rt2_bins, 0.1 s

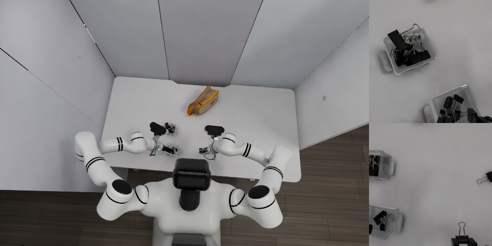R 244 -82 75, 4 23 -97, 2 -97 -23, 18. L 259 112 61, 10 -36 -93, -46 -84 28, 27. Camera 15 12 1276, 32 2 -95, 4 -100 0

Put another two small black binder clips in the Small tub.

0 129 135 127 127 128 127 255 128 128 128 128 128 128 120
